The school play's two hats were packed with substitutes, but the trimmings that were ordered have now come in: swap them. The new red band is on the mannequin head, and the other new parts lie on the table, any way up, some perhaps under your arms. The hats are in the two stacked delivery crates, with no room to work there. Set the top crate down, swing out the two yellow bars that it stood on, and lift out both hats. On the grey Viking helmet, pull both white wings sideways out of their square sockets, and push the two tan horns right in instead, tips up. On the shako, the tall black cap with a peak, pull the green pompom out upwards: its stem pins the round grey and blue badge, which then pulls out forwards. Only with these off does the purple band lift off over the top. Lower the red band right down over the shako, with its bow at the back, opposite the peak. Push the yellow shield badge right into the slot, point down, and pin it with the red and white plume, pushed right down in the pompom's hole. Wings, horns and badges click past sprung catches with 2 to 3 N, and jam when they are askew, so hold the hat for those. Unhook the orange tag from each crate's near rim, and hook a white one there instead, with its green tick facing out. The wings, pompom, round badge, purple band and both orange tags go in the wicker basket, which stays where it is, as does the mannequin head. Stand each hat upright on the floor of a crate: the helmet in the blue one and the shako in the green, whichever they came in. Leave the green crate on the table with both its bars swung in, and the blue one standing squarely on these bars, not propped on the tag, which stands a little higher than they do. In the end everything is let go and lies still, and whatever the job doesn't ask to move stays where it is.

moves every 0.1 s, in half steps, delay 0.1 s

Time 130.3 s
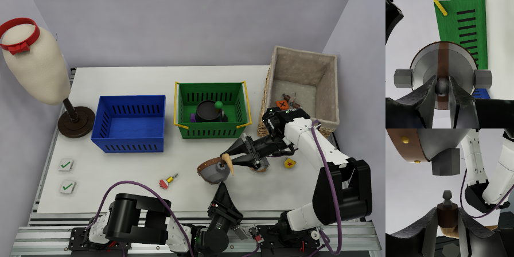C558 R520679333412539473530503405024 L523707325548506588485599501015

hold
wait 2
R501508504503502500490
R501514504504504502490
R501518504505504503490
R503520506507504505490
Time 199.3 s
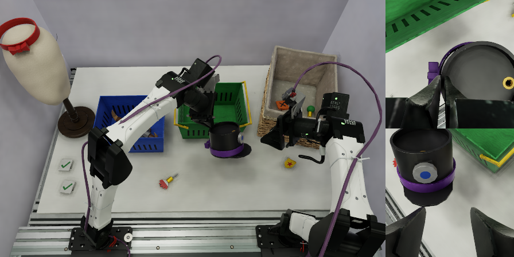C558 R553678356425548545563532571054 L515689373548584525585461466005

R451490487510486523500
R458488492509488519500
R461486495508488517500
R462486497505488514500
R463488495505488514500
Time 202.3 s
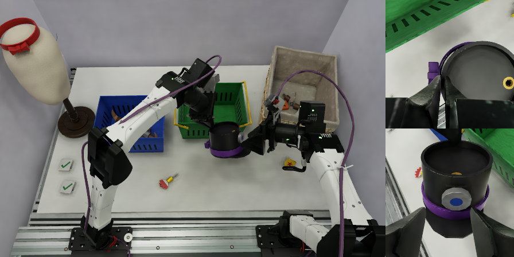C558 R538681354415536538550537578054 L515689373548584525585461466005

R495518521496508496500
R494518524497508494500
R497516521499508496500
R497514521499508496500
R498514518499508496500 L504500496
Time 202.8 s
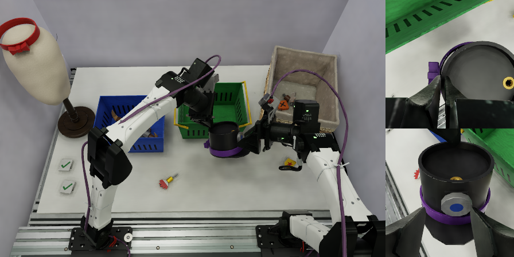C558 R535682356415537537551538577054 L514689373548584525586461466005

R499512517499506496500 L507498496
R501510516499506496500 L507498496
R502510514499504496500 L509498495
R504508513 L509496495
R504508513 L507498496
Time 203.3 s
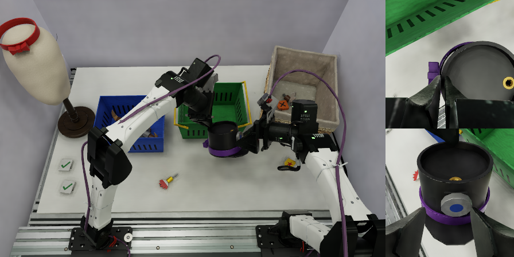C558 R535683356416537538552538577054 L513689373547584526586462467005

R504508513 L506498497
R504508510 L506498497
R504504510 L506496497
R504502507 L506496497
R504496504
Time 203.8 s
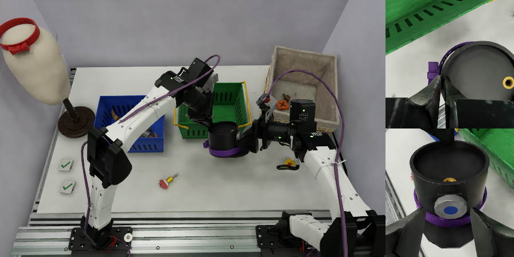C558 R535685357417539538553539576054 L514689373548584525586461466005

R501492501
R500492500
R500492500
R500492500
R500492500
R500492500
R500492500
R500492500
R500494500
R501496499
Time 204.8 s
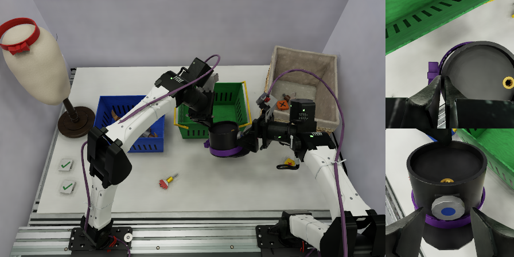C558 R535685358417540539554538575054 L514689373549584525585460466005

hold
hold
hold
hold
hold
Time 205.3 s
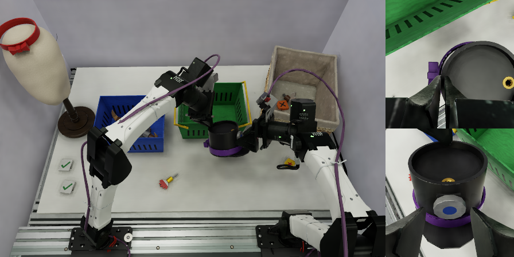C558 R535684358417540540554537576054 L514689373548584526586461466005

R497500500
R496498501
R494496503
R494496505
R494498505
R494502503
R494502503
R494502503
R494504503499500501493
R494504503499500501493
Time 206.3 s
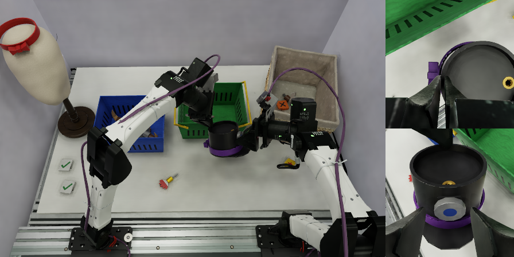C558 R535683358417539540554537576054 L514689373548584526586461466005

R497504503499502501494
R500506503
R501508501
R500508500
R501510499496500498460
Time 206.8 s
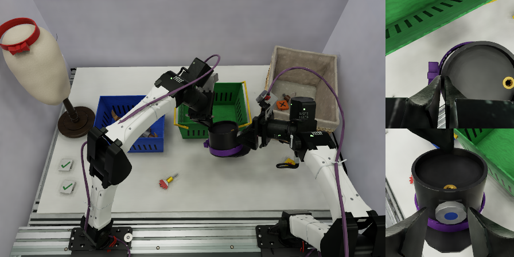C558 R534682359417538540553537576048 L514689373548584526586461466005

R501510499496500498460
R501508499496500498464
R502506496497500500466
R502506496499500499466 L504498502
R502506496499500499466 L504498502
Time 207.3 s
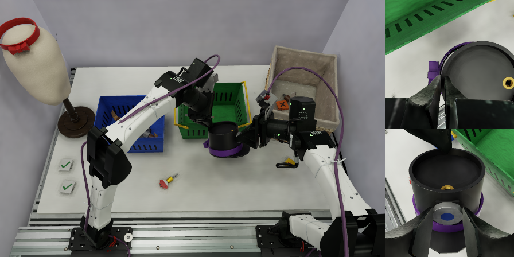C558 R534683359417538540554537576035 L513689373548584525586461467005

R512492489496502493490
R522480483496506487490
R546464470497506484490
R566450463498508483490 L500498506
R564452464502506487490 L495498510
R549460467505502490490 L490502509
R527476473506496495490 L488504505
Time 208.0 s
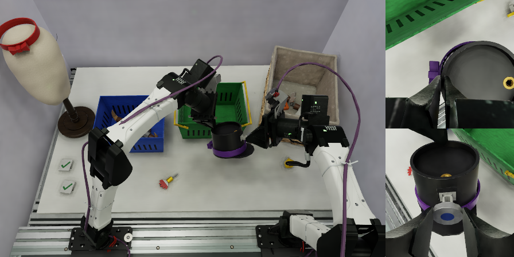C558 R542678356422546543560536571035 L516688372550583525585459466005

R517480477504494499490 L490502504
R514476480506494500490 L491502502
R512470484507494502490 L494500503
R511468485508494503490
R503470489508492503490
